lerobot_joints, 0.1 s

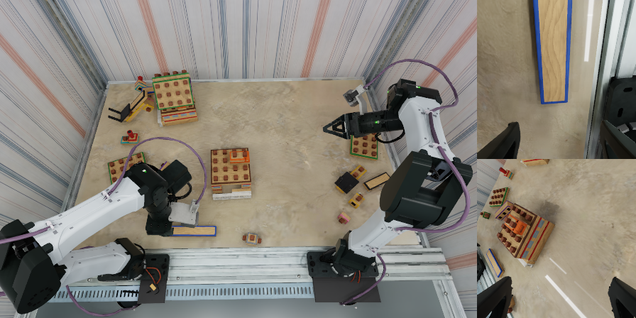R joints -18 98 87 -78 -54 -42, 341 -278 216, 27 76 -59, 50 -63 -59, 69. L joints -41 68 45 -72 2 50, 107 206 81, -10 5 -99, -100 1 10, 59. Camera -113 -6 845, 49 0 -87, -2 -100 -1
{"right_j1.pos": -18.0, "right_j2.pos": 98.1, "right_j3.pos": 86.8, "right_j4.pos": -77.5, "right_j5.pos": -53.8, "right_j6.pos": -41.7, "right_grip.pos": 76, "left_j1.pos": -40.9, "left_j2.pos": 68.0, "left_j3.pos": 44.6, "left_j4.pos": -72.3, "left_j5.pos": 2.2, "left_j6.pos": 50.3, "left_grip.pos": 65}

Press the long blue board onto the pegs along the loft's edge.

{"right_j1.pos": -18.0, "right_j2.pos": 98.1, "right_j3.pos": 86.8, "right_j4.pos": -77.5, "right_j5.pos": -53.8, "right_j6.pos": -41.7, "right_grip.pos": 77, "left_j1.pos": -41.2, "left_j2.pos": 63.8, "left_j3.pos": 41.5, "left_j4.pos": -67.6, "left_j5.pos": 0.4, "left_j6.pos": 50.2, "left_grip.pos": 65}
